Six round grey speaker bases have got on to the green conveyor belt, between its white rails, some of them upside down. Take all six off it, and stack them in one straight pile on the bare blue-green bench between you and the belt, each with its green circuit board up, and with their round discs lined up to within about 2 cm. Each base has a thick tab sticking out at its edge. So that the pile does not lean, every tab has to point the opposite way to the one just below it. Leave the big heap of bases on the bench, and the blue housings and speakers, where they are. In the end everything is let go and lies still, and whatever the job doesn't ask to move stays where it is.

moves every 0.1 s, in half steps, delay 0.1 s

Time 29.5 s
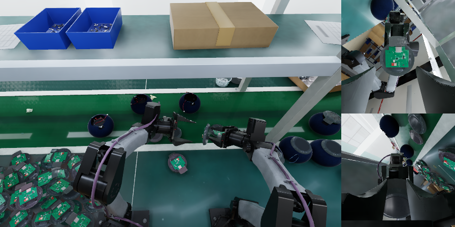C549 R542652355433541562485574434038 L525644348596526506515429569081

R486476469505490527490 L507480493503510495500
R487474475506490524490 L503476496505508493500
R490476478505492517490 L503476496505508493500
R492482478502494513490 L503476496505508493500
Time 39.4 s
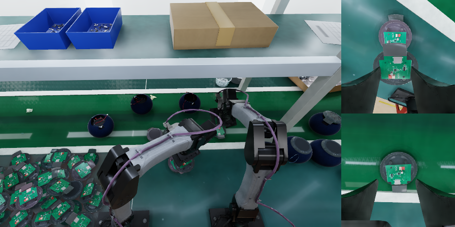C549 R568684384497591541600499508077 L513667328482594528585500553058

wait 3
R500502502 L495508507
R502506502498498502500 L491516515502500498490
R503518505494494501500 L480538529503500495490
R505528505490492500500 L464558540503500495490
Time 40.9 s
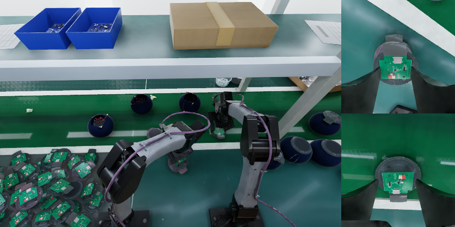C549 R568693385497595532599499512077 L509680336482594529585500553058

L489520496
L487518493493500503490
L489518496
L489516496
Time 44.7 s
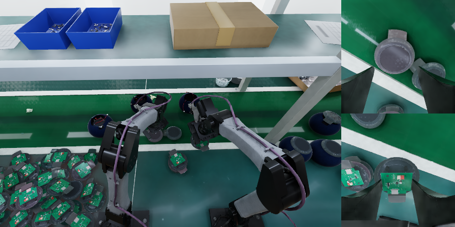C549 R534669353483591538592501539058 L478687377478591535575493566086

R470478447 L468494559509496508500
R471478449502500498490 L477490546509498508500
R467480442503498496490 L484484540507498505500
R454478434502494498490 L484484542509498506500
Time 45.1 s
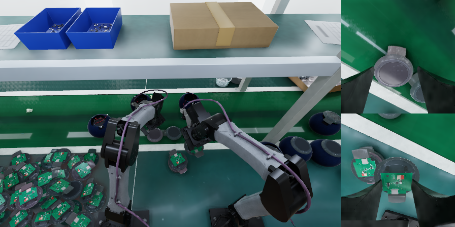C549 R526667345481592535590501545058 L474689383475590535574494567086

R469478451 L485484536507498505500
R477478461504500499490 L487486526507498505500
R481478464 L491482525507498504500
R478476465506500499490 L493482523507498504500
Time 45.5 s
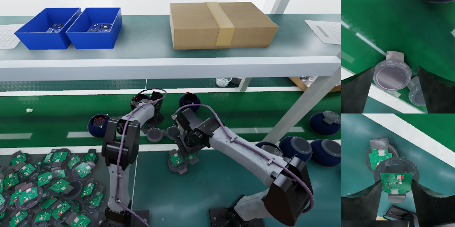C549 R519666336480593532587502550058 L473690385475590535573494568086

R481472474508500502490 L493482523507498504500
R485470481508502502490 L494482521507498504500
R487470483508502502490 L493486517505498503500
R489468492510504502490 L494492511
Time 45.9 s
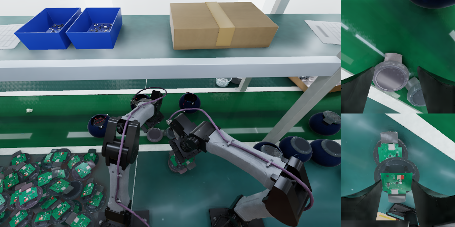C549 R515667331480594529585502552058 L472688387474589537573493568086

R491468496512504502490 L497496505
R491468494510502502490
R489470492510502502490
R489470492510502502490
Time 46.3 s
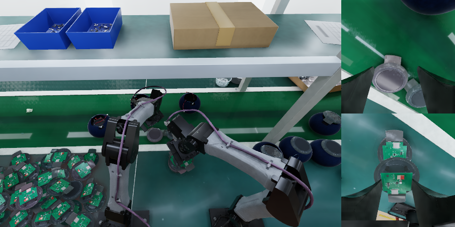C549 R514666329480594529585502553058 L472687388473588538573493568086

R493472495510502502490
R496472499510504502490
R500472502510504502490
R499474504510504502490
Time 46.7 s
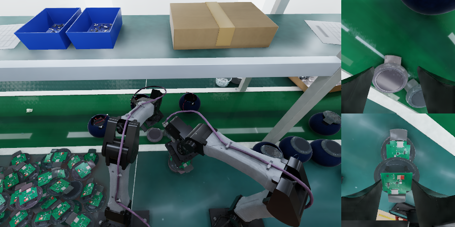C549 R512665328480593529585501553058 L472687388473588538573493568086

R501474504510504502490
R500474502510502502490
R502478502507502504490
R502482502505502503490
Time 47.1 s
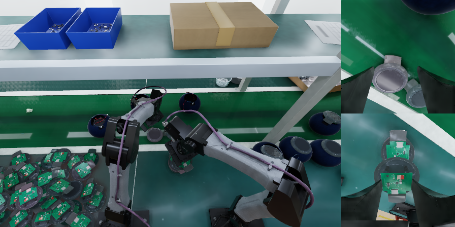C549 R512664328480593531585500553058 L472687388473588538573493568086

R502490502
hold
hold
hold
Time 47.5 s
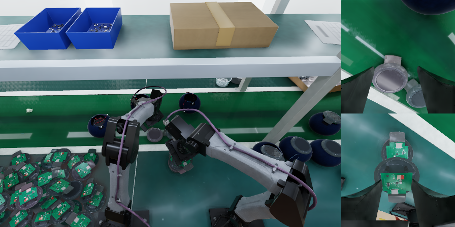C549 R512662329479592534585500552058 L472687388473588538573493568086

R497508505 L498502500498500500500
R494516511502500502490 L496506501498498502500
R485536524503500505490 L492518500494494501500
R479558535505502505490 L488530500491492502500
R491580525497500495490 L488538500491492502500
R501594516490500488490 L490538500491494502500
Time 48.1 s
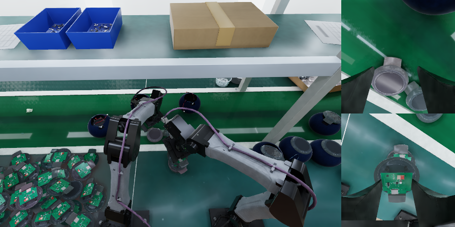C549 R507663333473588539585503552058 L472691388472589535572496569086

R509588508487500485490 L492530500494494501500
R514576501485500485490 L492522500496494501500
R515564497487500485490 L492512500
R513556496488498487490 L493504503
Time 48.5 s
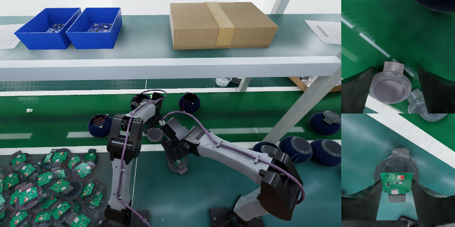C549 R506671335477590537586502551058 L471696388471591531572499569086

R513546496490498490490 L494502501
R513540496491498492490 L494502501
R513536496493498493490 L494502501
R513536496493498493490 L494502499
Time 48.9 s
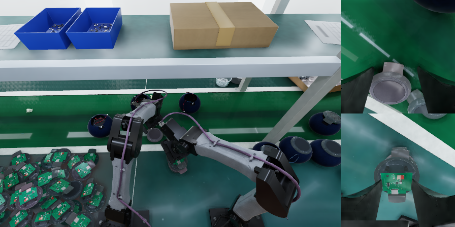C549 R506673335478591535586501551058 L471696388471591531572499569086

R513536496493498493490 L494502499
R513536496493498493490 L494502499
R511532496493498493490 L496502499
R507520495495498497490
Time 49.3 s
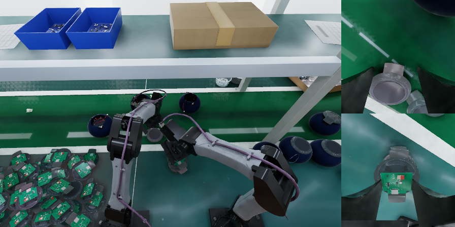C549 R508676335480592534586500551058 L471696389470590531571499571086

R500508498498500500524 L500502498500500500460
R498502498498500502524 L500502498500502500460
R498500498498500502518 L500502498498502500460
L501502496498502500476
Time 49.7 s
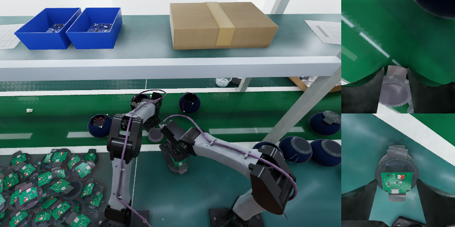C549 R508677335482593533586499551080 L470696388470590530570500571043

L503502496498502500484
L502502498500502500485
L502502498500502500485
L501502496498502500485
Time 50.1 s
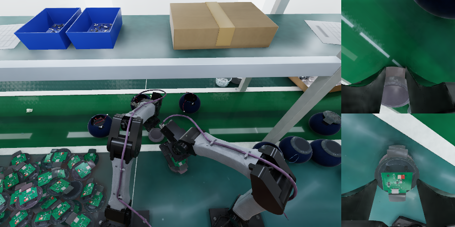C549 R508677335481593532586499551081 L470696388470590530570500571039

R498478500505500505500 L503502496
R498456502512500511500 L503502496
R497426504517500520500 L501502496
R497402504523502529500 L503502496
R498418502518500524500 L503502496
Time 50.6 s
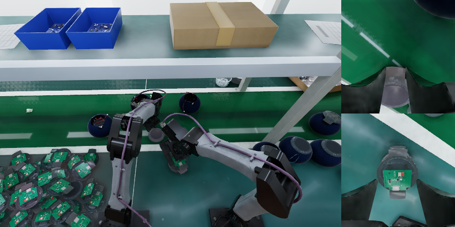C549 R508672335477590536586502551081 L470696388470590530570500571039

R497444505506502524500 L503502496
R492464509493504525500
R487466514485506534500 L500482498504500499490
R479458514479508543500 L500462498509500498490
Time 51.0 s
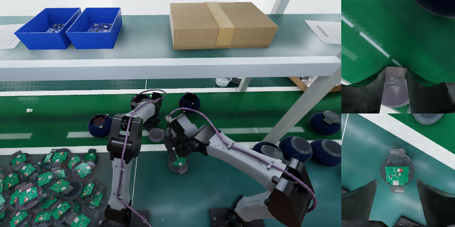C549 R509666336468587538587510549081 L470696388470591530570500571039

R473454515479508547500 L501432496515500495490
R467452514479506547500 L502404498524500491490
R465454511484504542500 L505390507529500489490
R465456513480504541500 L507384507533500478490
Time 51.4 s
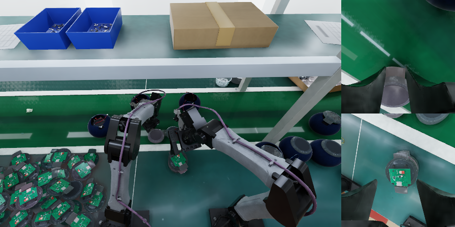C549 R509664339455584530586532541081 L470692386472590532571497571039

R466456516477506544500 L507394497534502470490
R467452520474506548500 L505414483530504461490
R468450518474506550500 L507426475527506454490
R466448518471506551500 L514434472526508452490
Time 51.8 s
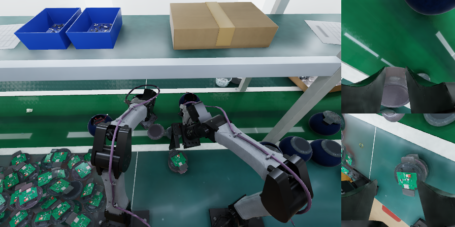C549 R507661342441577523580552531081 L470680384485588545569477569039

R466446518471506551500 L518438469524510450490
R468446516470506551500 L523436468525510448490
R471446515470506551500 L525434468527510446490
R473448513468506551500 L525432468527510446490
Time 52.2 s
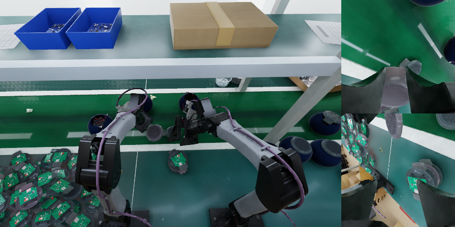C549 R504658347425564517566573518081 L470675379506584554563455563039

R476452508466506550500 L527430467525510446490
R479462502462504548500 L527430467525510444490
R482470498456504546500 L527430465525510444490
R484472499454504546500 L526430462523512443490
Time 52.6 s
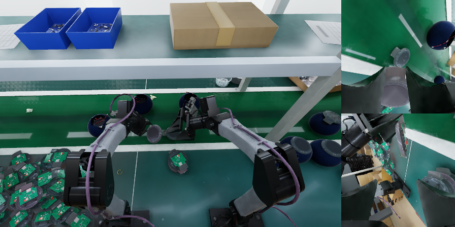C549 R501651352412545516546588507081 L472670374527573563551434555039

R484472497452504546500 L526430460523512443490
R487472495449504543500 L526430460523512443490
R489476496447502541500 L527430456523512443490
R487482491449500533500 L525430454521514443490
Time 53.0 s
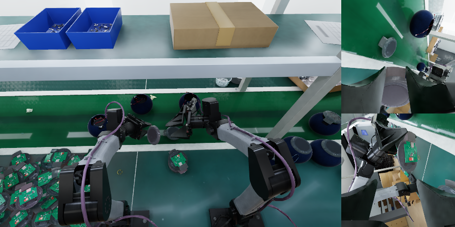C549 R498647355404523516523597497081 L473664369545556570534417544039

R482490488450496525500 L524430452519514443490
R477496483458492514500 L523434454517514444490
R475498481470490506500 L521440455514514450490
R474500478481490502500 L518446459509514455490
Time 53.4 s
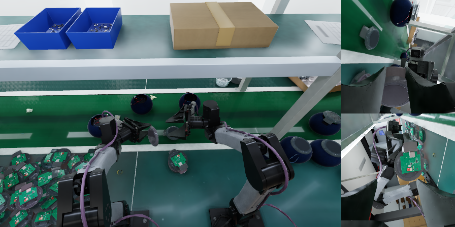C549 R496646356402513513510597480081 L475658364559533573514406531039

R477496481491490502500 L516452462505512462490
R480496486496492501500 L512456468504510468490
R482494488498494502500 L510460471503508472490
R482492488500494502500 L507462475505508473490
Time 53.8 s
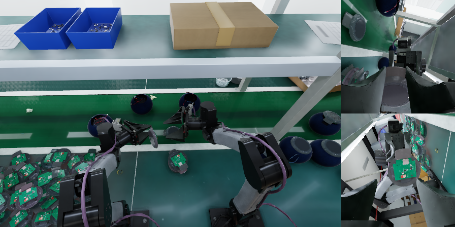C549 R494646354401513510510596474081 L477654360566519572499404526039

R485492491500494502500 L506468479502506478490
R487494493 L503476482498506481490
R489494494 L503482484500504482490
R489492494 L500482488501504486490
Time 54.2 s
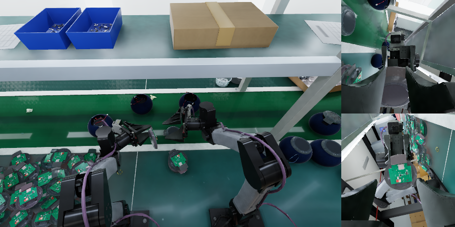C549 R493646354401513509511596474081 L477650358569511572492403522039

R489492494 L500490490496504489490
R489492494 L499490494497502493490
R493492496 L501488494
R496492499 L499488494
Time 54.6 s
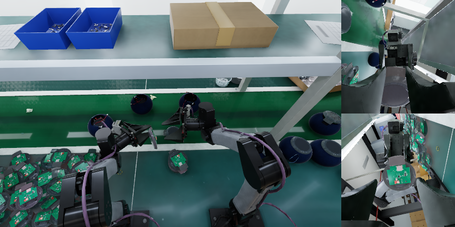C549 R492646353401513507511596474081 L477649357570508571488403523039

R498492502 L499488496
R498492502 L501488496
R498494502 L501490496
R500496502 L501490496
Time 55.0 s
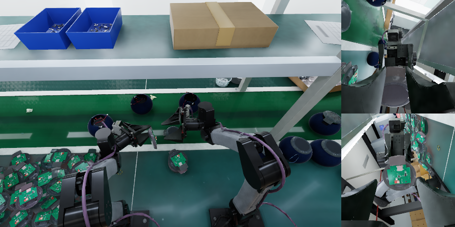C549 R492646353401513507511596474081 L477649357570508571487404525039

L500492498
L500494498
hold
hold
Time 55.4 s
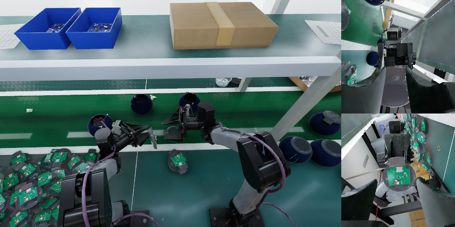C549 R492645353401512507510596474081 L477648356570507571487404524039

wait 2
R499500496502498500500
R495500493504498503500
R487498483509494506500
R481504472509490508500
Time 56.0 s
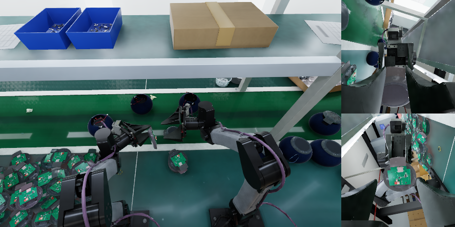C549 R491644353401510506509597478081 L478648356570507571487404523039

R476514467503488505500
R476524467496488501500
R481526472492490498500
R484524477493492496500
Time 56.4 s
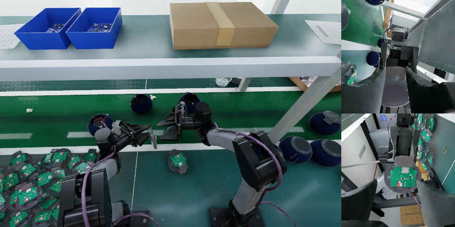C549 R487642349400506500505599487081 L478648356570507571487404523039

R485520481495494497500
R485518485495496497500
R484516487495496497500
R489512492
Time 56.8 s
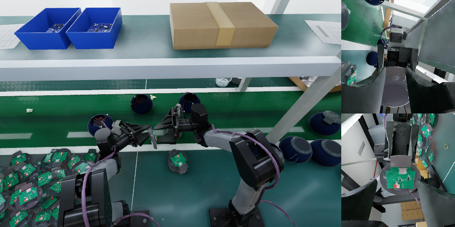C549 R484644346400506496506599485081 L478648356570507571487404523039

R489510494498498500500
R489508496498498500500
R488508498
R492504498
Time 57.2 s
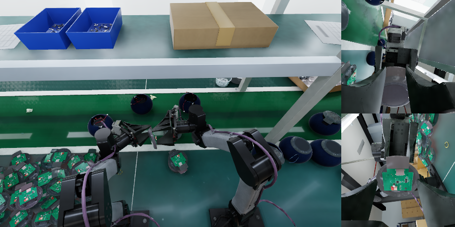C549 R482645345400506494507599485081 L478648356570507571487404523039

hold
hold
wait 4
R498500502500500500462
R498500502500500500462
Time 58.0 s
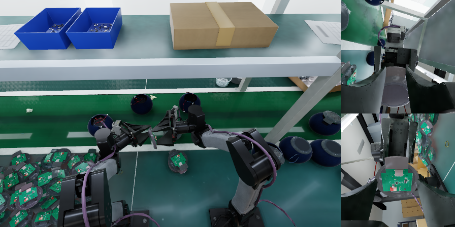C549 R482645345400506493507598484073 L477648356570507571487404523039

R500498502500500500479
R500500502500500500487
R500500502500500500486
R500500502500500500486
L502500500498502500530
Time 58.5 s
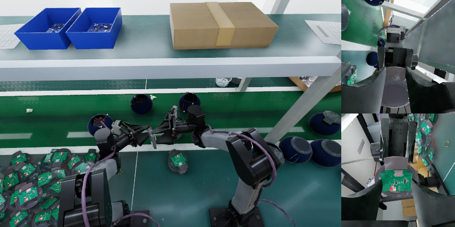C549 R482645345400506493507598484058 L477648356570507571487404523038

L502500500498502500530
L502500500500502500522
hold
hold
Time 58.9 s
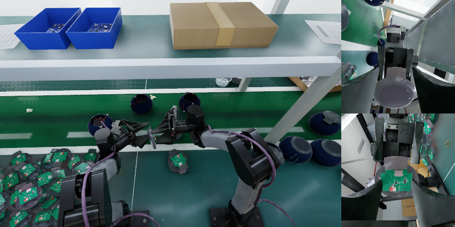C549 R481645345400506493507598484058 L477648356570507571487404523067

hold
hold
R506502501503500495490 L490500498500496500500
R509504498506500491490 L481500494500492500500
R516502493517498485490 L470500488500488500500
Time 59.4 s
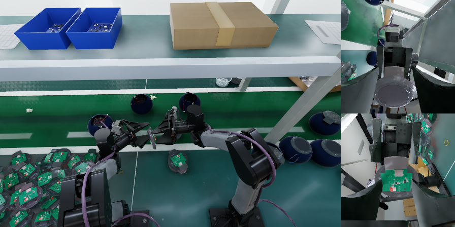C549 R481647344401509492510598480058 L477648356570507571487404523067

R523492488531496480490 L463500479498486500500
R532490484544492474490 L472492474492492498518
R536492485556490472490 L485486473484500499518
R536486493568488475490 L503484462476512497510
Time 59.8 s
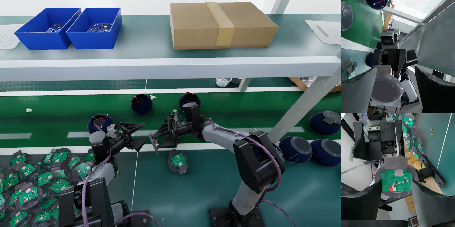C549 R484651341405527487530592476058 L473649353567511574483406530081

R538484495570486475490 L507468463478518500500
R538488495567484472490 L508454461485522503500
R538494493562484467490 L510452461487524504500
R538496493560484467490 L510456459489524504500
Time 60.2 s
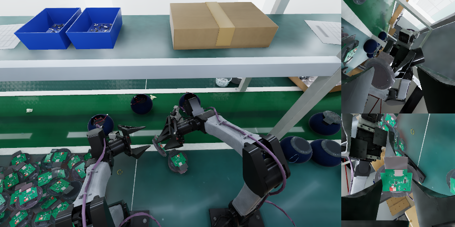C549 R490651338413548488548587497058 L475648345574526562480420557086

R538496493556486466490 L510458461489524504500
R537496489552484463490 L507462463489526502500
R537496487549486461490 L507466465489526502500
R539498487547486460490 L507470467489526502500
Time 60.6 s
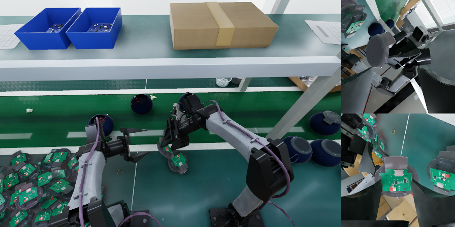C549 R495653336426567493565574517058 L478643337582535545485438577086

R541498490545488460490 L507472467489526502500
R543498490543488459490 L504476470492524500500
R543496490541488459490 L503484474494522501500
R545496490541490459490 L502490482499518504500
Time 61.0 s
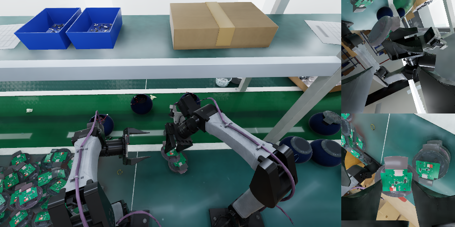C549 R500655333443582501578553533058 L480638330588538528492454588086

R545494490541490459490 L500496488503514505500
R546494493538492461490 L499500496505510505500
R544494494534494464490 L498502500505506505500
R539492498529494469490 L498502502505504503500
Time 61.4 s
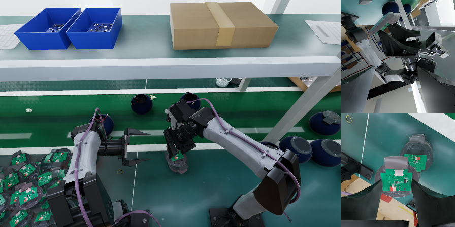C549 R505657330461592512584530545058 L480637327590539522497456590086

R535492497526496472490
R533490498525496476490
R531488496523496478490
R529488496520496483490
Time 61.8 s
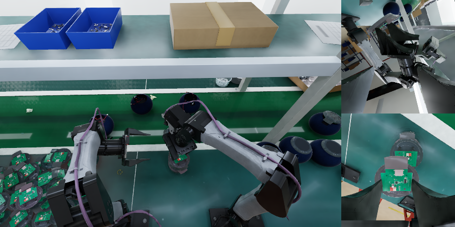C549 R508658329474595520586513550058 L480637327590539521498455589086

R527490495515498485490
R528490493515498487490
R524492492510498490490
R520492494507498493490
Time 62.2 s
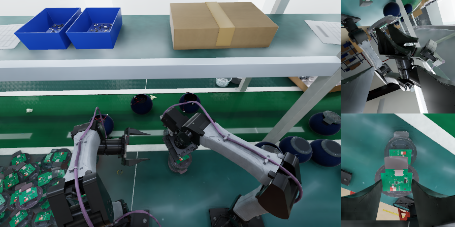C549 R510658329481595526586503551058 L480637327590539521499454589086

R520492494505498497490
R516494491
R516494491
R514496491
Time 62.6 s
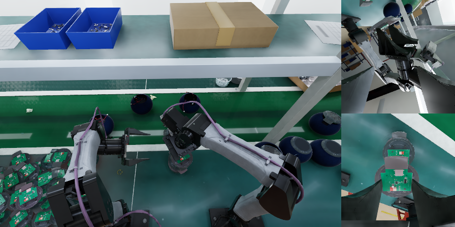C549 R511657329482594528586501551058 L480637328590539521499454589086

R510502492
R507508495
R503506496
hold
